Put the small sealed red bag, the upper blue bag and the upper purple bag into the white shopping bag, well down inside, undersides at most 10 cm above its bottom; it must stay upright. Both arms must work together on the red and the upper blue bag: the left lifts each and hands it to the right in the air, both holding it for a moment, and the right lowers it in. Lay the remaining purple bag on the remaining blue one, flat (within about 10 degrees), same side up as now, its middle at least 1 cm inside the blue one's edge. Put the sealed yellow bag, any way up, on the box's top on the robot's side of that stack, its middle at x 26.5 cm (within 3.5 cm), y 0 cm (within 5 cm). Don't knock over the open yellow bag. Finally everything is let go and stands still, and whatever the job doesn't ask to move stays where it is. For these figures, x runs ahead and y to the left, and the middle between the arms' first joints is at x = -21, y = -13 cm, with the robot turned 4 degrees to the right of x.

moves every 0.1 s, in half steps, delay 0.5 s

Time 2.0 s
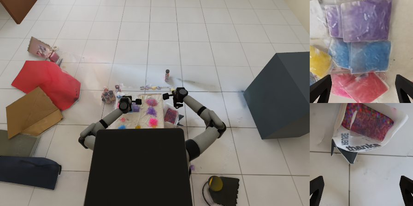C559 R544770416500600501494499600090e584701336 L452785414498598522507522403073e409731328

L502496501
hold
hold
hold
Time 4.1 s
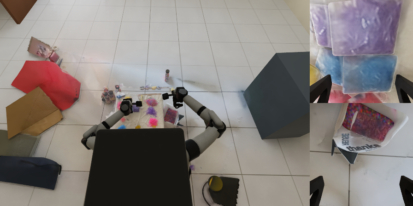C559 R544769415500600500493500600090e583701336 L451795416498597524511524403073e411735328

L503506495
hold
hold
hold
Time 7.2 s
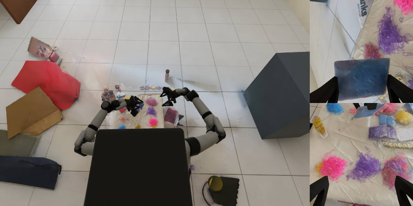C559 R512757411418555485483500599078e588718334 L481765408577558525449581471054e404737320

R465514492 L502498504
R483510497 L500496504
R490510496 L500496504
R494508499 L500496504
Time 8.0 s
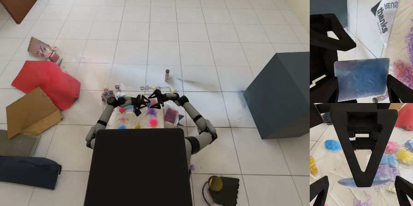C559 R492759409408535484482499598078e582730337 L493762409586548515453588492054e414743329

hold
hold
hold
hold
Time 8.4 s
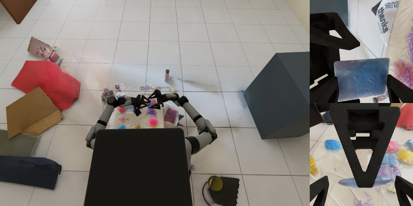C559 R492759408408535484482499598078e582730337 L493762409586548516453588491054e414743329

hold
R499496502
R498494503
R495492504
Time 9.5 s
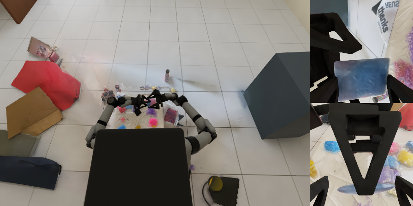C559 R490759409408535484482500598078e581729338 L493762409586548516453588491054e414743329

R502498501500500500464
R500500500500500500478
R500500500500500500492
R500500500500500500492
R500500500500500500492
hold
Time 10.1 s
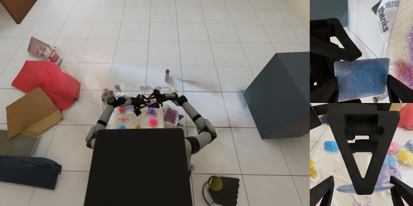C559 R490759409408535484483500599051e581729338 L493762409587548516453588491053e414743329

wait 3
L497498501500500500521
L497498501500500500521
R513494501 L489496498500500500515
R528490504 L483492497
R559492511495514492490 L464484494501500503500
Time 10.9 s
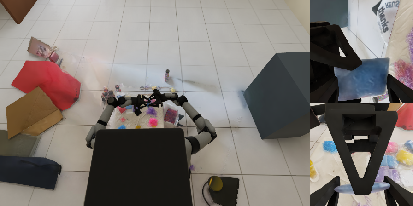C559 R490759409408535484483500599051e581729338 L493762409587548516453588491053e414743329

R583498518493528484490 L450480490499500506500
R583518518491546473490 L435488495500492519500
R569530514488554467490 L429504501499486532500
R556540504486556465490 L426524506495480542500
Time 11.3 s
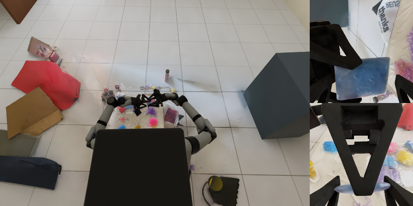C559 R491758409408534484483500599051e582729337 L492761409587547516454588491073e414743329

R557542507486558465490 L428532507495478546500
R553538505486558465490 L435536502493478545500
R552534507486558465490 L438536501493478545500
R548534506486556465490 L432538503493478545500
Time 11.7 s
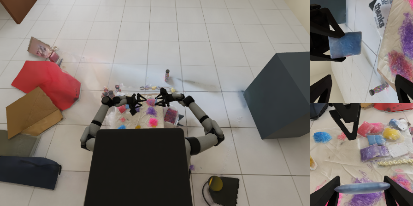C559 R505760412411546503507508599051e589722332 L483758409583552520449586489073e408737326

R548536506486556465490 L434534504493478545500
R543540503487556468490 L432532503493478545500
R543544503486556470490 L435530502493478545500
R548562506483558471490 L432530503493478545500
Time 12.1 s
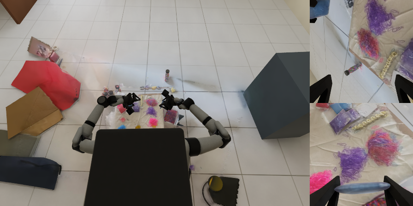C559 R516769414433567530550511586051e593715328 L470762411562572530432569477073e401729321

R553552521489560472490e331298564 L433530501493478545500
R559550553501566475490e313350570 L433530501491478544500
R580574569505574473490e314424568 L435530502492478542500e507510507
R583596571510568480490e361500557 L444538503494480536500e509518508
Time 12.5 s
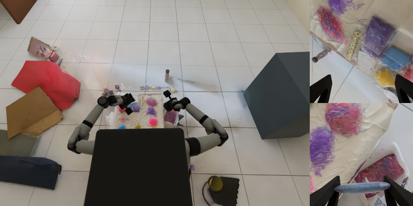C559 R528780413471586542585503553051e587711333 L456769414530588536419544461073e399723319

R546594566514550492490e422562541 L458550500494484529500
R493568534508524505490 L478554491492492516500
R486562496497512508490 L490542489494496506500
R498532496499508502490 L496522491
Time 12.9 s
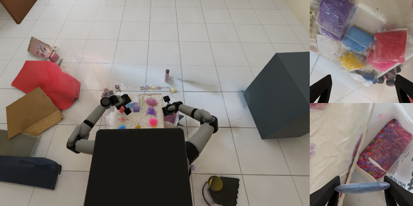C559 R530795409486593534596503528051e572698341 L444773415501593536417521448073e399722319

R499506506 L498514492
R497494508 L500510493
R497496508 L500510493
R499496506 L498510492
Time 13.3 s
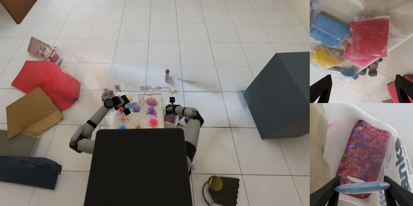C559 R538814417501592539600499499051e557703349 L437780416484593534420508441073e400725321

R499496506 L499508494
R500496504 L498504496
L497502498
L498502499
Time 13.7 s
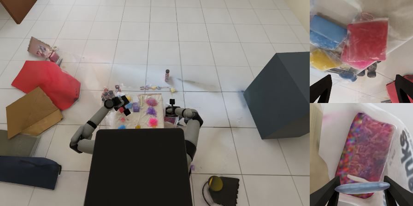C559 R539815417501592539600500498051e557706349 L437781416484593534420508441073e401726320

hold
hold
hold
hold
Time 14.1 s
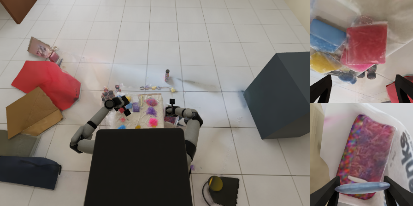C559 R538814418501592540600500497051e557706349 L437782416484593533420507441073e401726320

R501508503500500500490 L500510500
R501518503 L500520500
R500538504 L500542500
R493556500 L503554502
R493564500e498564503 L508550503
R493566500e497566501 L512540503500504496500
R503566492 L510522506
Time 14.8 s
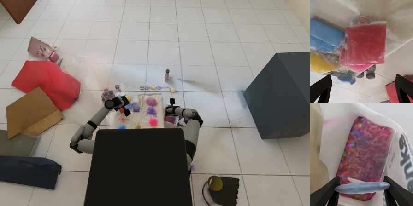C559 R539814419502591540600500497051e556707349 L437783416483593533420506440073e401727320

R507566488494498499490 L510512506503502495500
R497544493 L512506503503504495500
R489528495 L510506504503504495500
R487516494 L510504504
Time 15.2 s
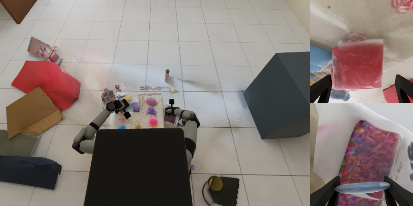C559 R537822423500591542600501497051e554715350 L435792415481593531421504439073e402731321

R493510493 L508502503
R496508491 L510500504
R500506493 L510498504
R497506493 L510498504
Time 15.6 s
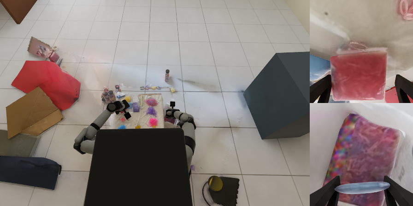C559 R540832423502591541600500497051e551724350 L435795416481593531421504439073e403732321

R497506493 L506500501
R499506494 L504500500
R499502497
hold
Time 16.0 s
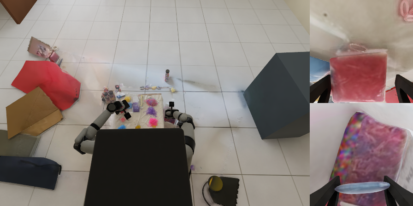C559 R539833423501591541600500497051e550724350 L436795416482593532421505439073e403732321

hold
hold
R500500500500498500523 L500500500500500500469
R500500500500498500523 L500502500500500500469
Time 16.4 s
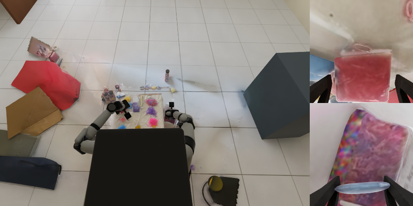C559 R539833422501592540600500497051e550725350 L436795416483593532420506440073e403732321

R502500501501500498517 L500502500500500500481
L500502500500500500492
R503484499 L500500500500500500492
R500468500 L500500500500500500492
R498426499501496498500 L500490500
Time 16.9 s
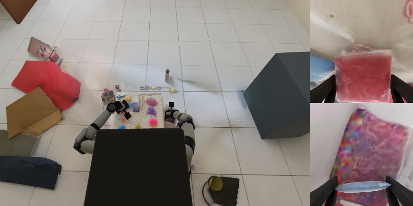C559 R539833422500592540600500498070e550725350 L436795416483593533420507440050e403733321

R512394500501494494500 L500478500
R514364500502486489500 L500442500
R512352496502478485500 L496412502
R501350491505470489500 L521400504503510483490
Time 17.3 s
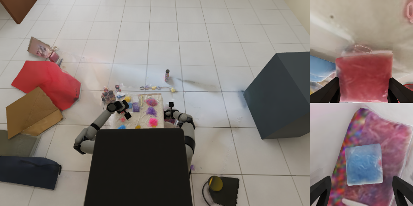C559 R536831421498592540600502500072e552720350 L437795416483593533420507440050e403732321

R494350491506466494500 L553408502504522463490
R482372491512454507500 L579436495504532448490
R470392491516444519500e542422444 L587452493503534443490
R464422489518440528500e548452450 L584458493502534440490
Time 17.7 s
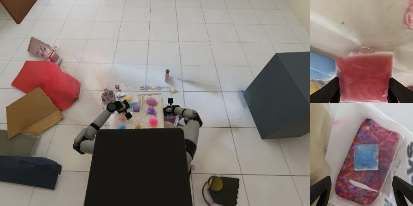C559 R536812420499592540600498509072e558706348 L439791415487594532419508441050e402731320

R462436493518440532500 L586460495501534437490
R457444494518440535500 L594458493501534437490
R456446491518440535500 L593456494501532437490
R461454487516440536500 L599454493502534436490
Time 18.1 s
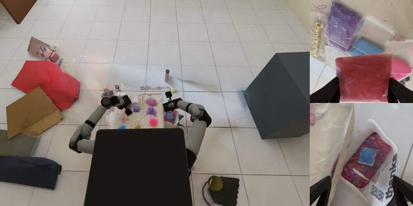C559 R531783417482589543590498543072e563684340 L454774414524591533416537460050e401726321

R460458489516440536500 L600452494502534436490
R460458492516442536500 L595470498502526452490
R454456490516440536500 L588482503503516469490
R451458488516440536500e506560532 L561492505504506486490
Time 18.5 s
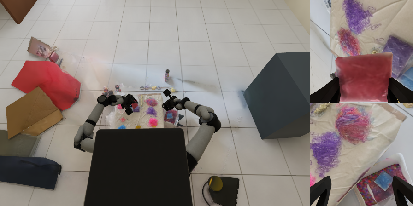C559 R523772416448576538567508574072e569679334 L469768412562575523429566477050e405731325

R447462486516440536500e496570540 L534498507501502494490
R434480480511452528500 L509502508
R427502478507464519500 L500498507
R424512479504478512500 L500492504
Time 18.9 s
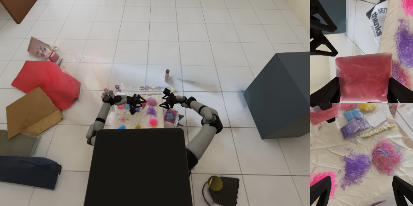C559 R514762414419556516526511596072e572684335 L488763410588546507454588490050e416740333

R427516485503492507500 L497492505
R453516492 L497492505
R471510494 L497492505
R487510494 L498494503
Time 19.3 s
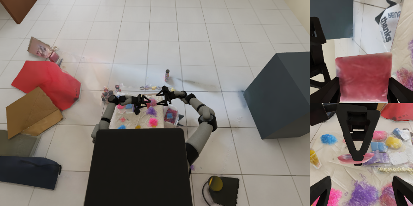C559 R502755411408536487486502599072e570695342 L495764410590543505458590491050e422743335

R495506497 L501496503
R498504499
R499504497
R499504497
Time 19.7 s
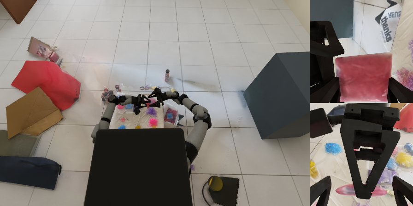C559 R492757410407534483482500598072e566698345 L494764410590543505458590491050e422744335

R499504497
R499504497
hold
hold
hold
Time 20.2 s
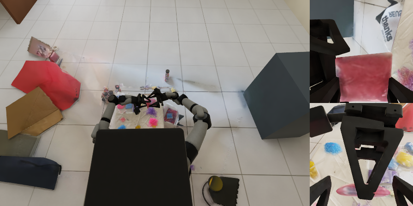C559 R491757409407534483482500598072e566698345 L494763410590542505458590491050e422744335

hold
R500500500500500500470
R498500499500500500470
R500500500498500499483
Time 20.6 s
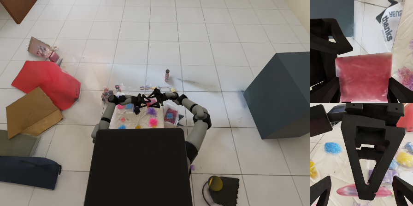C559 R491758409407534483482500598072e566698345 L494763410590542505458590491050e422744335

R500500500498498499491
R500500500500498500491
R499498502500500500491
hold
hold
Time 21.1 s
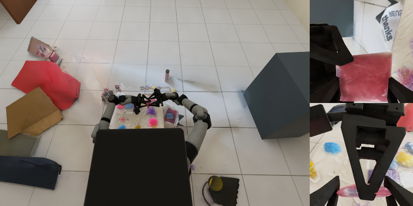C559 R491758409407534484482500598052e566698345 L494763410590542506458590491050e422744335

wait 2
L498500499500500500521
L497500501500500500521
R515494502 L488496500500500500516
R532490506 L479492499
R559492515497516493490 L463486498502500501500
R584498524495530485490 L445482501502500504500
R585514522491548473490 L433494517510500518500
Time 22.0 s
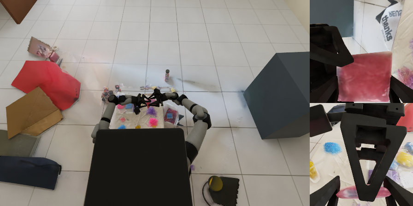C559 R491758409407534483482500598051e566698345 L494763410590542506458590491061e422743335

R570526520487558468490 L429504531516502531500
R557528514488560467490 L437516536521504539500
R550524517490558468490 L443524538521504542500
R550526515488558467490e509466475 L452530536520506543500e524482526
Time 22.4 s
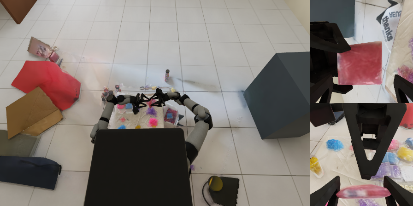C559 R497758410408537486486503599051e568696343 L491761410591542505459591492070e420742335

R551530513488558467490e506478483 L452532536520506543500e520480522
R553530514487560468490 L456516536522506537500
R553528514488560467490 L456512536523506538500
R551532513488558467490 L457514535523508538500
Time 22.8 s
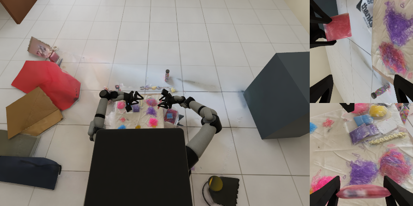C559 R512766413422560519532512594051e573685335 L476763416579560511439579504070e420735339

R541540506487556468490 L456516534522508537500
R544558509485558472490 L454518535521506539500
R548570511485560474490 L454518540522504540500e479450496
R537598509488558485490 L441518541522504540500e477444495
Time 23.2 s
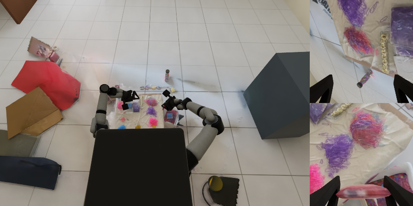C559 R523773415448577538567509574051e573682333 L466769423561578518420559515070e423732342

R525620506489554495490 L430516541524502541500
R513626506492542505490 L440528536519500533500
R498616511498532511490 L458542526515502526500e500478500
R492580509501522510490 L478542512506502513500e502474501
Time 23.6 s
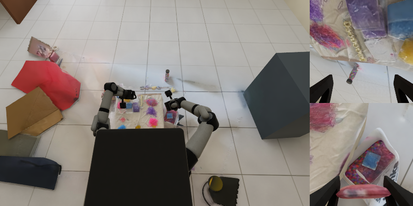C559 R533782417484588544591497540051e568685339 L459774430540588527409533527070e424730343

R502556501500516504490 L488526504
R498522503502508504490 L489500510
R502502508503506502490 L497496505
R502498504 L494498501
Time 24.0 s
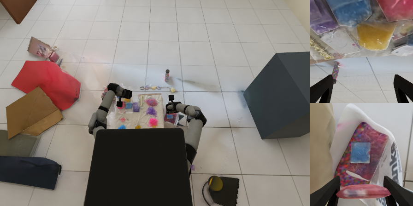C559 R538804419500592540600497508051e558698347 L448779437518590540405505532070e422723343

R502498504 L494498501
R502498504 L496500502
R502498504 L496500502
R502498504
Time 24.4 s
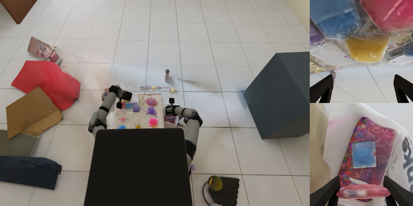C559 R538814419500592540600501500051e556706349 L447784438515590541405501532070e422721343

R502498504
hold
hold
hold
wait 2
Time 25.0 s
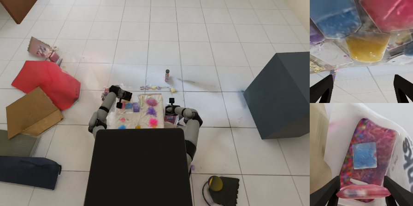C559 R537814420499592540600501499051e556707349 L447784438515590541405501532070e422721343

hold
R502510501 L497510505502498501500
R502522501 L495518511502496501500
R502548501 L499538513502494501500
R496566502 L508548514503496499500e527496514
R496572500e493570503 L514552508e527492514
R492568497e493568500 L503546502
R498552492 L509518508
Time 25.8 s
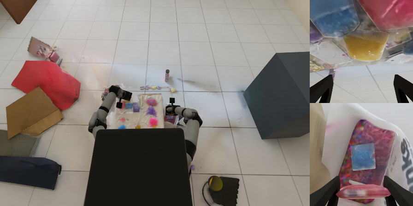C559 R539815420501591540600501497051e556709349 L445785439513590542405500531070e423721343

R502538489 L517510503
R493516496 L514506500e510488506
R490502501 L510502499e508486505
R488500500 L507498500
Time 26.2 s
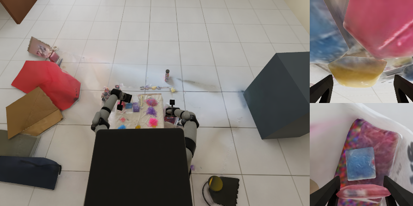C559 R539825423501591542600501497051e554717350 L444795440511590543404498528070e426721345

R493500500 L510498499
R493500500 L511500497
R493500500 L510498499
R496500500 L508500498
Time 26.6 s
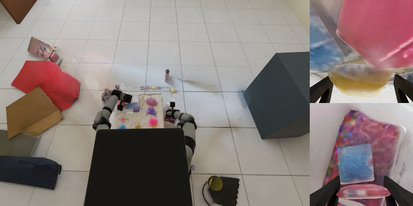C559 R541831421502591541600500496051e553723350 L444797441511589544404498528070e428721346

L507500500
hold
hold
hold
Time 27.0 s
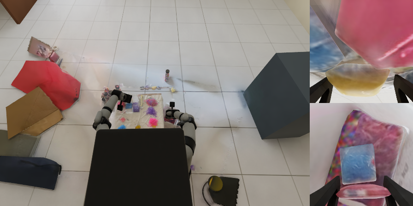C559 R540832421501591541600500497051e552723350 L444797441511589544404498528070e428720346

hold
hold
R500500500500500500517 L498500499498498499474
R500498500500500500517 L498500499498498499474
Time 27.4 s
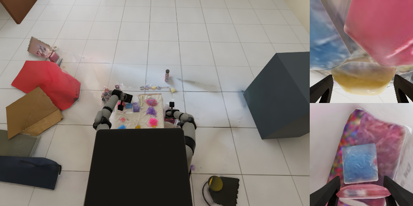C559 R540832421501592540600500497051e552723350 L446796441513589544404499529070e429720346

R500498500500502500514 L498502499500500500485
L499502497500500500493e510482504
R500482500 L498500499500500500493e511476505
R500468500 L497500501500500500493
R500432500499496497500 L501490503
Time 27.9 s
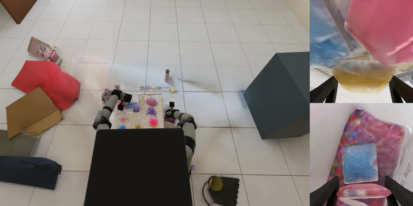C559 R540832421501592540600500498065e552723350 L446796442513589544404500528052e429720346

R511406497500494493500 L503480502
R513380494502486489500 L501460503
R511368493502478485500 L490446501
R504366490502470482500 L487436490500494504490e478448486
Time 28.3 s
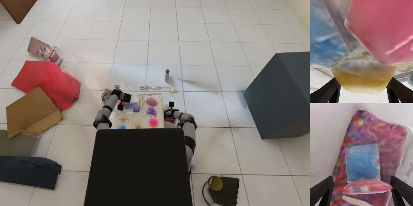C559 R538830421499591540600502498067e553721350 L445796441513589543404500528052e430718347

R499370490503466480500 L489442472497492508490e464446478
R490400489502454478500 L490468444494488510490
R480426490501444475500 L486486428492482509490
R472454488500438474500 L484504412489480507490
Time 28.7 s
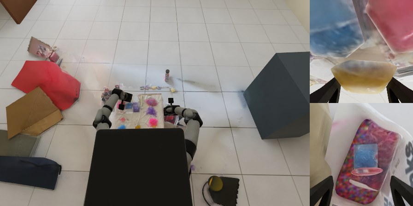C559 R536808419498592540599497510067e557703348 L448790441517589543405503530052e428715346

R462464486500434474500 L483506414489480507490
R459472491501432472500 L484506419490478508490
R463476491499432471500 L489496423493478507490
R464480489499432471500e487480490 L491506424493480507490
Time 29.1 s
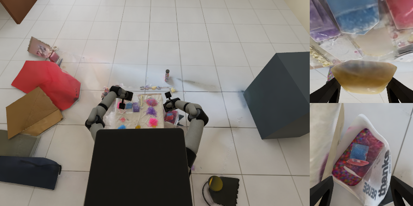C559 R535787418500591541590482539067e557685343 L452781432513590541403503525052e420708340

R463482491501432472500e496482491 L486518423490480508490
R461484490500434474500 L481538448491482506490
R470484491500434474500 L479550473495486504490e489518491
R463480491500432474500e489480488 L478556491499490506490e494530499
